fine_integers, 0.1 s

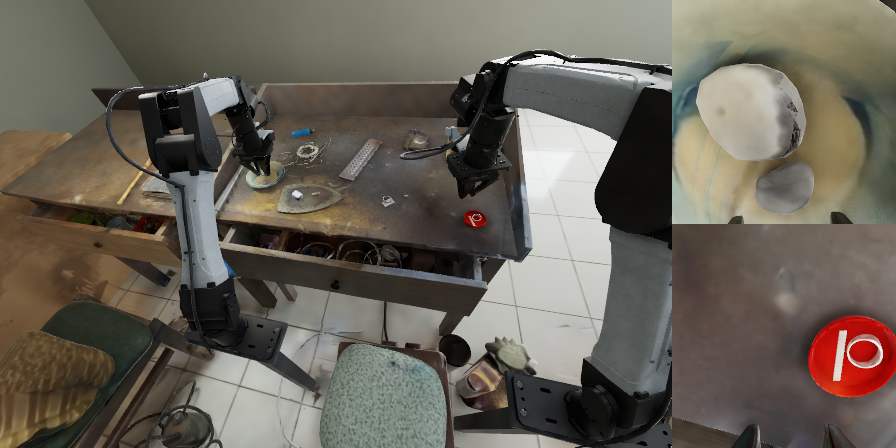R 371 -133 99, -1 0 -100, 37 -93 0, 21. L 442 420 46, -2 0 -100, 9 -100 0, 29. Camera -94 -3 559, 57 24 -79, 23 -96 -12
37081,-13301,9914,-30831,-5887,80,2098,44176,42021,4645,31367,1388,-279,2860

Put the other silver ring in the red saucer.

38748,-6421,9025,-30504,-7021,-31,3366,44360,41845,7752,31360,1271,-375,2840
